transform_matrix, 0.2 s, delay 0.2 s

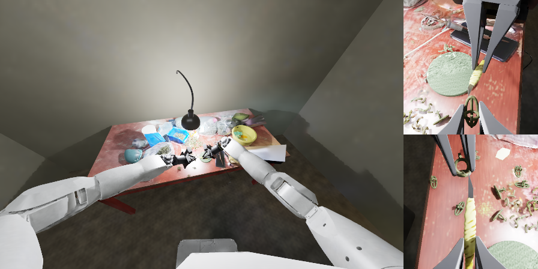R 626 29 107, -13 73 -66, 98 19 1, 10. L 603 101 130, 40 -77 -50, -89 -46 -1, 13. Base. Camera 158 58 839, 70 -2 -72, -2 -100 1
right matrix: -0.136 0.982 -0.134 0.626 0.651 0.190 0.735 0.029 0.747 0.013 -0.665 0.107; gripper: 0.010
left matrix: 0.221 -0.888 0.403 0.603 -0.449 -0.460 -0.766 0.101 0.866 -0.012 -0.500 0.130; gripper: 0.013
base: 0.000 0.000 0.000

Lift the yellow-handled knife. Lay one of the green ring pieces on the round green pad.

right matrix: -0.119 0.983 -0.141 0.633 0.668 0.184 0.721 0.014 0.735 -0.008 -0.679 0.104; gripper: 0.000
left matrix: 0.220 -0.888 0.405 0.603 -0.448 -0.460 -0.767 0.101 0.867 -0.013 -0.498 0.130; gripper: 0.007
